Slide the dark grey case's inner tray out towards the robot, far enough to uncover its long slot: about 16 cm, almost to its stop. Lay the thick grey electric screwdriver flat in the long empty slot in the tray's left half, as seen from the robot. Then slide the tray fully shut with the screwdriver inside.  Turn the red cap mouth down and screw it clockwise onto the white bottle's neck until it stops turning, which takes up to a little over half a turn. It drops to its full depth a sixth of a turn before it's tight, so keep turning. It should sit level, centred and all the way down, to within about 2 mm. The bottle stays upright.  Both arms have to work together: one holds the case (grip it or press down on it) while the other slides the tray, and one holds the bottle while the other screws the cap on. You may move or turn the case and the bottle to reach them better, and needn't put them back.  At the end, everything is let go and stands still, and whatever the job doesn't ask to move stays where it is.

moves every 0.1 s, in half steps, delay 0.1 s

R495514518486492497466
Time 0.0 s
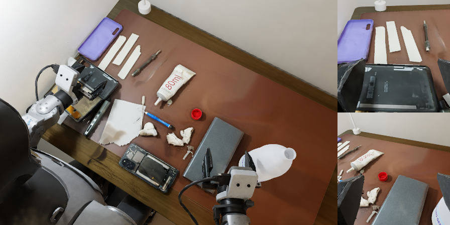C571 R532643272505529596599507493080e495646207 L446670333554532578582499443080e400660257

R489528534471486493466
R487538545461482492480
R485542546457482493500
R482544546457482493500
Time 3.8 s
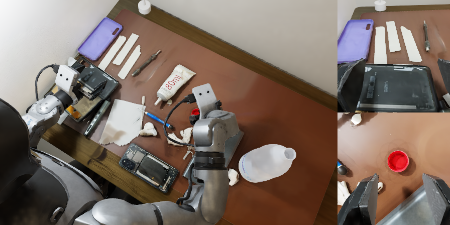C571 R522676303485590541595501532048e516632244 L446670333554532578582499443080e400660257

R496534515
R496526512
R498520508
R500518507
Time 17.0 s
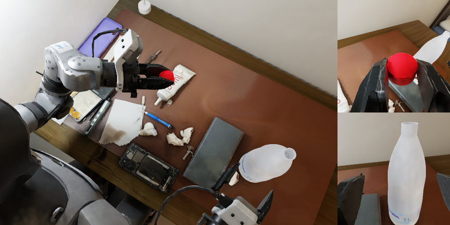C571 R545637257566508575575502434079e485624187 L501621306596526509519463409029e432639301

R512498489496506498500 L499488510524486515490
R510498491496504498500 L500486507531484518490
R509498492 L500490507531484518490
R507496493 L499496510521486513490
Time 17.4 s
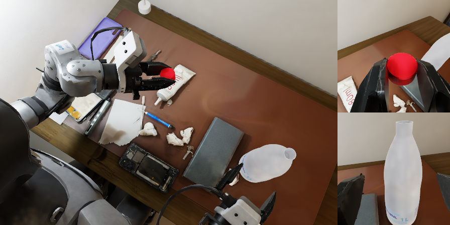C571 R546638256567509574574502433079e486623187 L501618306593531520526480406029e434634303

R507498493 L499494510521486513490
R506500494 L501490512524484515490e501460516
R502500496 L501490509519488511490e497464517
L499500513506490506490
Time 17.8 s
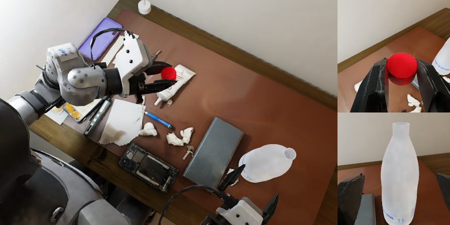C571 R547637255568509573573500432079e486623187 L502616305589534531533499406029e436629305

L499504510497494502490
L499498513496494498490
L497496514496496498490
L497494514496494498490
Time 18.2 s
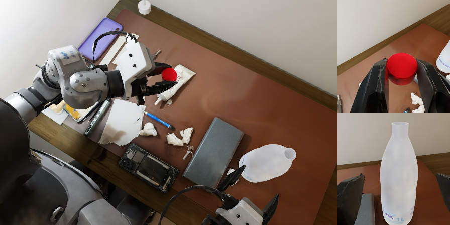C571 R547637255568509573573500432079e486623187 L502617305588535532534502406029e435627306

L498496511
L498498508
L499498503
hold
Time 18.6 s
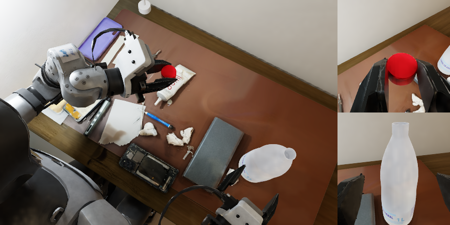C571 R547637255568509573573500432079e486623187 L502616306587535534536500407029e435627306

hold
hold
R523502520
R543502539
R548506540
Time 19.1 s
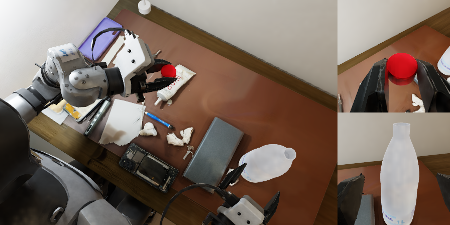C571 R549637258567508573574499432079e488624188 L502616307587535534536500407029e435627306

R542514530
R536512524
R530510523
R525508519
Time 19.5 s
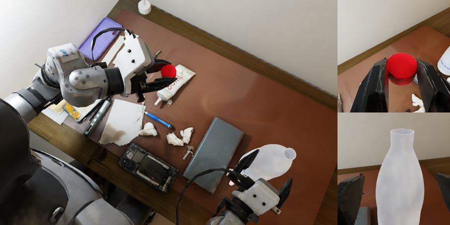C571 R556637264568509573573500432079e497627193 L502616307587535534536500407029e435627306

R521508517
R516506513
R513504513
R513502513
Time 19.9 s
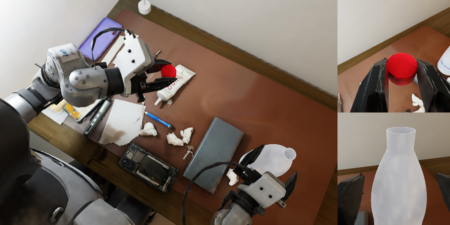C571 R559639267568510573573500432079e500628196 L502616307587535534536500407029e435627306

R514502514
R514502514
R509500510
R504498507
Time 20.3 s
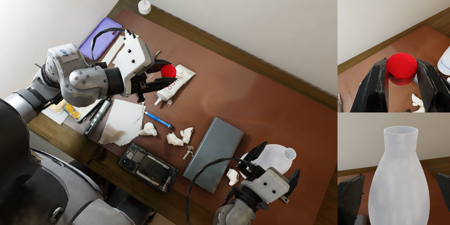C571 R561639268568510572573500431079e502629197 L502616307587535534536500407029e435627306

R502496503
R501496504
R501496504
R501494504
R502496503
R501496502
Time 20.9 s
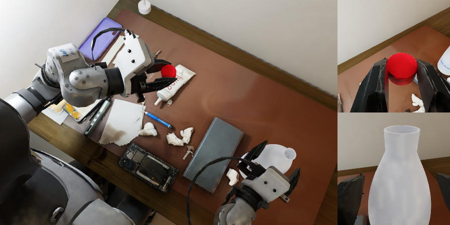C571 R562639269568510572573500431079e502629198 L502616307587535534536500407029e435627306

hold
hold
hold
R501498504501500497460
R501498509501500497460
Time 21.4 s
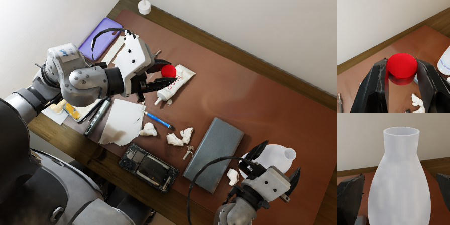C571 R562639269568510572573500431073e502629198 L502616307587535534536500407029e435627306

R502500506500500500460
R501504502498500501460
R500478500498500501460
R500450500500500500460
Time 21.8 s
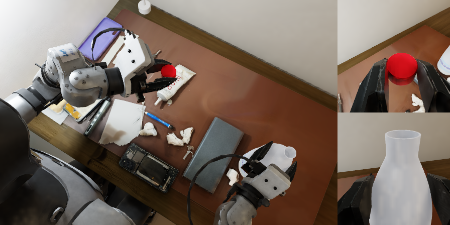C571 R562639270568510573573500432057e503629198 L502616307587535534536500407029e435627306

R493430507502494499490
R485412517508488494490 Le490490509
R467426537510474493490 Le488490511
R452454547509462496490
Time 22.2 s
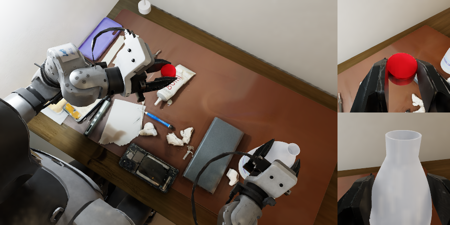C571 R560632271565514575576499435057e504624197 L501616307587535535537500407029e435627307

R443474555508456497490 L503496493
R443476555509456496490
R441478556509456496490
R444480552509456496490
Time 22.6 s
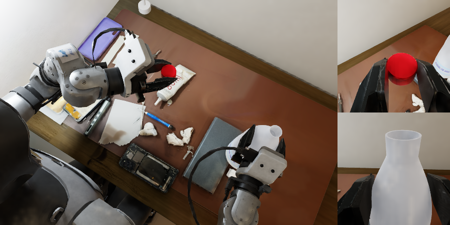C571 R550630280543514589590501457057e506623199 L502616307587535534536500407029e434626307

R444478552508456494490
R444478552509456496490
R442480554509456496490
R443482551508456497490
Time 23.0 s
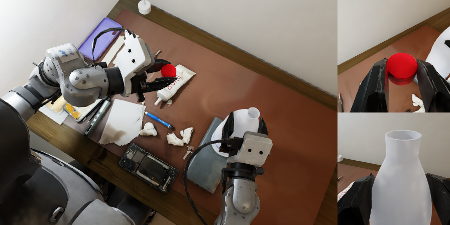C571 R539630290517514598599501483057e510623203 L502616307587535534536500407029e434626307

R443484551508456497490
R443484551508458497490
R443486551507458500490 Le492494506
R441488549506456498490 Le492492506
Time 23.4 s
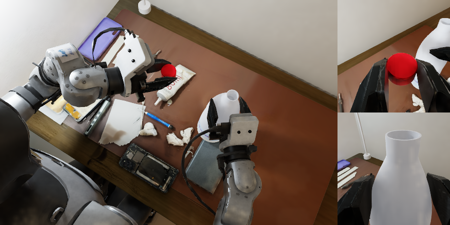C571 R529629299490512599600501510057e515624210 L502616307587535534536500407029e434626308

R441496549504456499490
R443504551504460499490
R462504533503474501490
R467510527504482499490 L498508501
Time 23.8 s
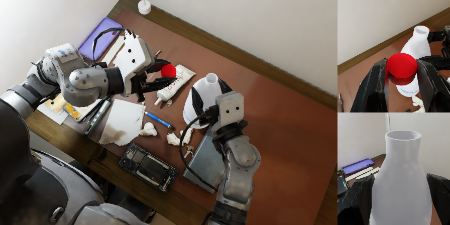C571 R519630308466512593594502534057e518626220 L502616307587535534536500407029e433625308

R470510527506484498490 L498514501
R465502533509484499490 L499518503
R474500525509488496490 L501518504
R482502517511492498490 L501518504
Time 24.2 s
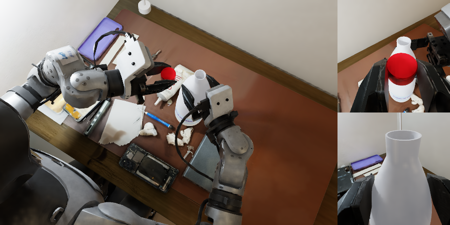C571 R513636312458513590591504542057e518630226 L501618306588536533535500406029e432627308

R487498513511492498490 L499516503
R490488514511494498490 L501512502
R492492510509496499490 L501512502
R494496506507498500490 L499514503
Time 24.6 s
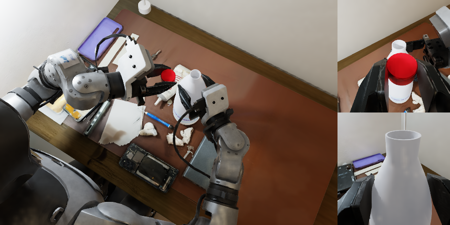C571 R512638313455512588589502545057e517632228 L501620306587536533535500407029e431629307

R496502505507498500490 L499514503
R496508505 L501512502
R496510505 L501510502
R497508502 L501508502
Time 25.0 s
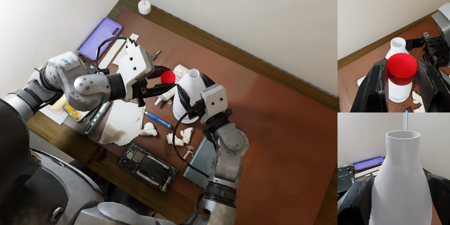C571 R511638314453508588588500547057e517633228 L501622307587536533536500407029e431630307

R499508503 L501504502
R498508504
R499508503
R499508503
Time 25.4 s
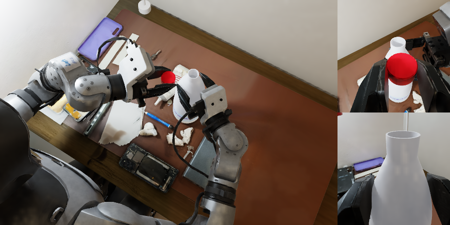C571 R511638314453508588588500547057e516634229 L502623307587535533536500407029e431631307

R498508501
R498508501
R498508501
R498508501
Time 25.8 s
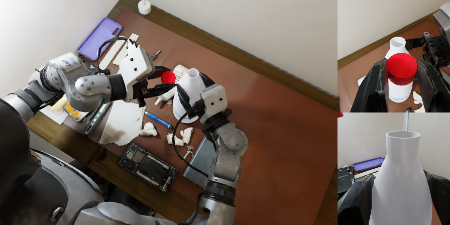C571 R511638314453508588588500547057e516634229 L502623307587535534536500407029e431630307

R500508500
R500508500
R500508500
R500508500
R500508500 L520500508
R500508500 L537500516
R500508500 L544498523
R500508500 L529498519
R500508500 L524498515
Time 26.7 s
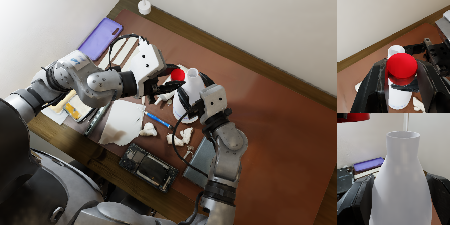C571 R511638314453507588588500547057e516634229 L507623309587536533535500406029e433629306

R500508500 L523498513
R500508500 L523496513
R500508500 L521496513
R500508500 L518494509
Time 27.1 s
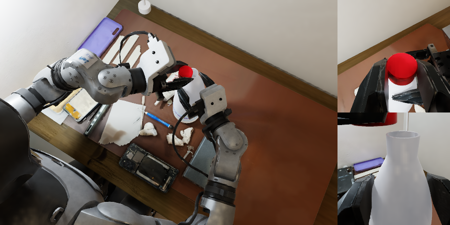C571 R511638314453507588588500547057e516634229 L511624311587536533536500407029e435628306

R500508500 L517494510
R500508500 L516494509
R500508500 L516494509
R500508500 L512494507
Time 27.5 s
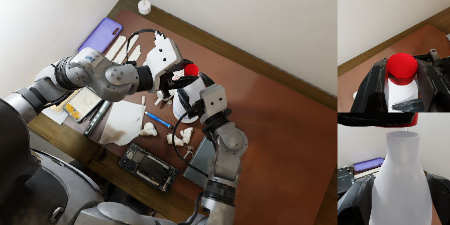C571 R511638314453507588588500547057e516634229 L514624312587536533536500407029e437626306

R500508500 L505494504
R500508500 L503492501
R500508500 L501490502
R500508500 L501492502
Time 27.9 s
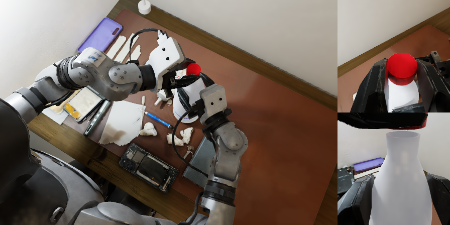C571 R511638314453507588588500547057e516634229 L515624312587536533536500407029e437626305

R500508500 L500492500
R500508500 L501494502
R500508500 L500494500
R500508500
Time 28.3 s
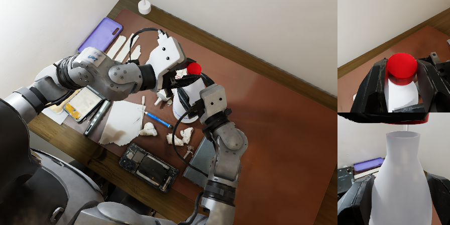C571 R511638314453507588588500547057e516634229 L515623312587536533536500407029e437625305

R500508500
R500508500
R500508500
R500508500
R500508500
R500508500 L499500503500482500490
R500508500 L499500503500466500490
R500508500 L499502503500456500490
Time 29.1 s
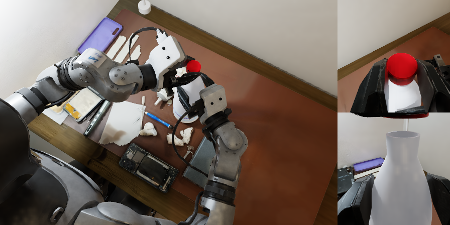C571 R511638314453507588588500547057e516634229 L515622313585535540542501409029e439626304

R500508500 L494508509498450501490
R500508500 L493514512498450501490
R500508500 L492518510499450503490
R500508500 L492522513502466503490
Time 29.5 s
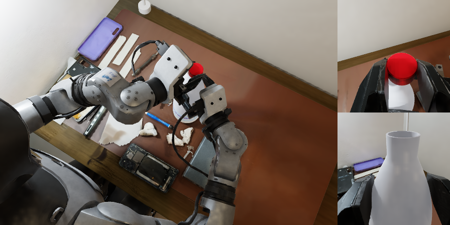C571 R511638314453507588588500547057e516634229 L515622312572535560565499424029e446627298

R502508499 L494526509502482503490
R502508499 L496526508501494502490
R500508500 L498524504
R500508500 L500518500e501520487
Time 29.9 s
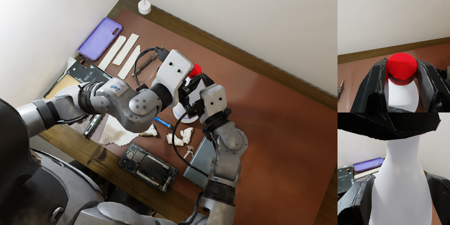C571 R511638314453507588588500547057e516634229 L514625314564536568573499432029e447629296

R499508498496496501490 L502514496503516501490e488520501
R499508498496492501490 L502510496503534501490
R498508497496488501490 L504506492503546501490
R498508497497486499490 L505508489501548502490
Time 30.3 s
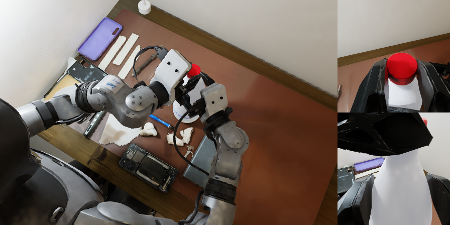C571 R511638315451508587587500549057e517634230 L515627314571535561565500424029e444631297

R499508496497486499490 L504510485499548503490
R498508494497484499490 L503510486498548501490
R497508495496486501490 L501510487499548503490
R497508495496486501490 L501510487499548503490
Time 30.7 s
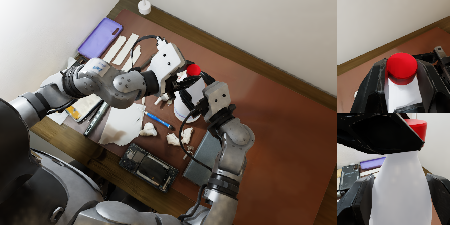C571 R511638314444508583583499556057e517633233 L515627313586534538541499409029e437630304

R497508495497486502490 L501512487502548503490
R498506497497484502490 L502512489502548503490
R498506497497486502490 L502512489499548503490
R498508497497486502490 L502512489499548503490
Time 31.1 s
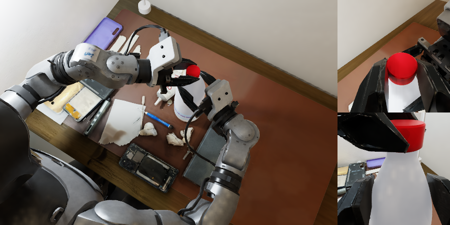C571 R510638314437508578578499563057e517633237 L515628312593534513514500401029e431626308

R497508495498486501490 L501512490499548503490
R497506495498484501490 L501510490499548503490
R497506495497484502490 L499508491499548503490
R497508495496486501490 L497508492499548503490
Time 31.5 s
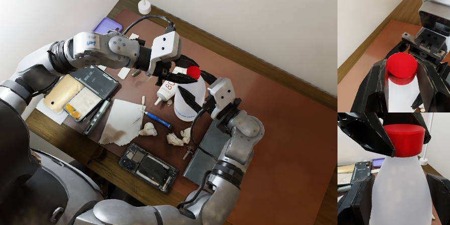C571 R510638314431508572572499569057e517632241 L515628311593535486486500401029e430621310

R495508496496486501490 L497506492498548501490
R495506496497484499490 L496508493499548503490
R497508495498484501490 L495506496500548500490
R496508493498484501490 L493504497500548500490
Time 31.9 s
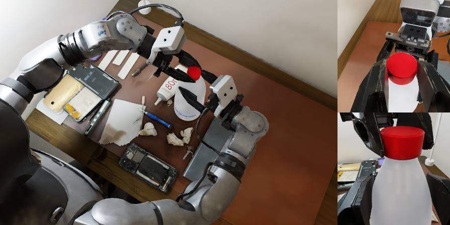C571 R510638314426508567567500574057e517631245 L515629310585536461459499409029e434616309

R495506496498490501490 L493504500500532500490
R493506497497494499490 L491504501503514501490
R492506498 L491502501503506501490
R493506497 L494502499
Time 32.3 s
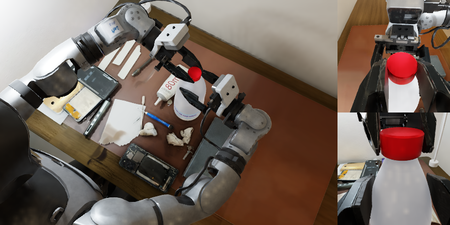C571 R510638314423508563564500577057e516630248 L515629310578535447444499417029e443613304

R495506496 L494502499
R496506498 L496502498
R496504498
R499506498
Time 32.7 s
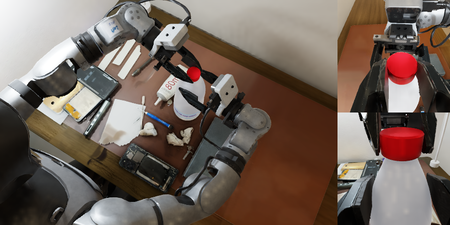C571 R510638314423508563563500578057e516630248 L515629310577535447443499418029e443613304

R499504498
R499506498
R499504498
R499504498
R499504498
R499504498
R499504498
R499504498
R499504498 L500500500500500500518
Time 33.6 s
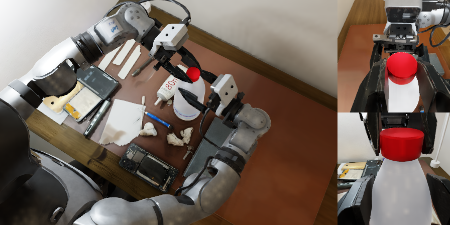C571 R510638314422508562563499578056e516630248 L515629310576535446443499418029e443613304

R499504498 L500500500500500500518
L501500502500500500514
R499504498 L505500504
R499504498 L503498505
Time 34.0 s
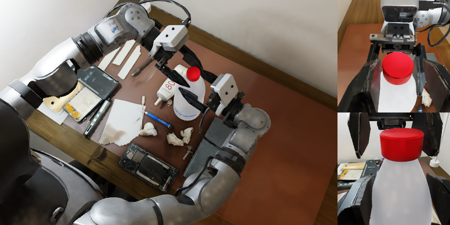C571 R510638314423508563563500577056e516630248 L514630309576535445442498419046e443613304

R499504498 L501496502
R498504497 L501496502
R498504497500502500490 L501498502502484499500
R499504498500506500490 L501498504500466500500
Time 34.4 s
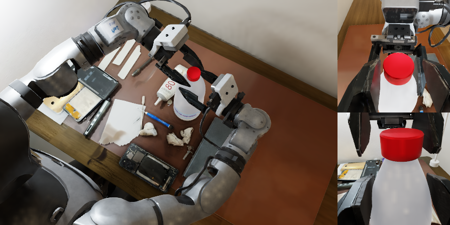C571 R510638314423508563564500577056e516630248 L515629310577536448444499417046e442613305

R499502498500510500490 L501496487498462501500
R498502501500512500490 L509494477498462501500
R498502501500512500490 L507492488497460499500
R498502501500512500490 L502490496498458497500
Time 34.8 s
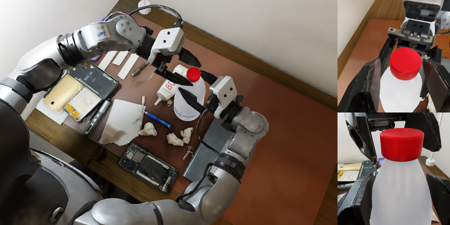C571 R510638313427508568568500573056e517631244 L515630311587537469466500406046e432618310

R498502501498512501490 L502490499498456497500
R498502501498512501490 L498490501498456497500
R499502503498512501490 L499490503498456497500
R501502502498512501490 L499490503498456497500
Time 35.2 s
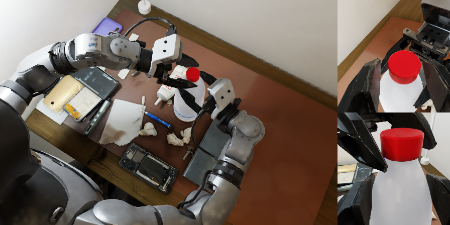C571 R510638314432509573573500569056e517632240 L515630311593537494493501400046e430622310

R501502502501514502490 L498490504498456497500
R501504502501514502490 L496492508498454497500
R502502503498514501490e503498479 L496492508499454498500
R504504502498514501490e503494479 L495494511499454498500e539534464
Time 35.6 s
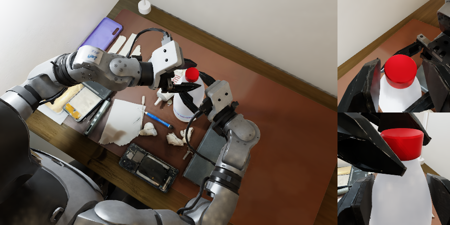C571 R510638314437508577577499563056e517633236 L516629311591536519520501402046e433627307

R504504502498516501490 L493496512499454498500e541532460
R504502502498516501490 L491496516499452498500
R504502502498512501490 L493496514502468499500
R506504501498506501490 L493500512499482498500
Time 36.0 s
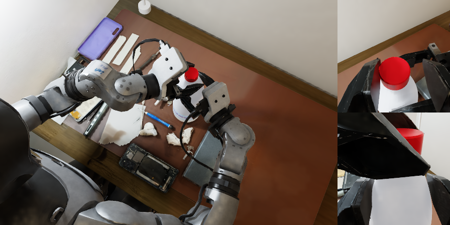C571 R510638314443508582582499558056e517632233 L516628311584536541543501410046e440632301

R506506501 L496504508499494498500
R506506501 L496502505
R504504499 L498500504
R504504499 L498500504
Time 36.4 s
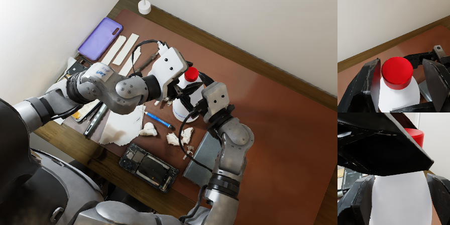C571 R510638314443508582582499557056e517632233 L515629312582536544547501412046e441632300

R506506501 L498500504
R506506501
R506506501
R504504499
